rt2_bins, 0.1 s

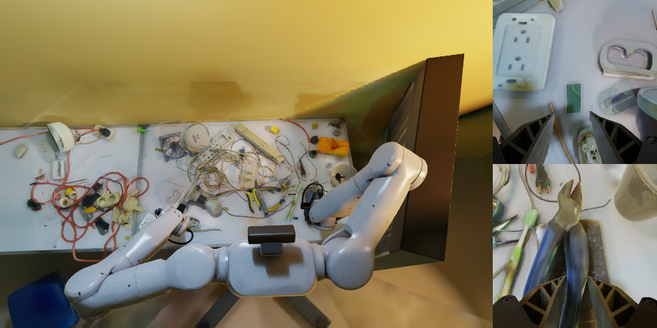R 228 -233 76, 31 -14 -94, -13 -99 10, 20. L 179 361 68, 13 22 -97, 87 -50 0, 35. Camera 7 51 1341, 31 0 -95, -3 -100 -2

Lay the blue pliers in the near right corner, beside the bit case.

0 124 127 128 128 128 128 255 128 128 128 128 128 128 143
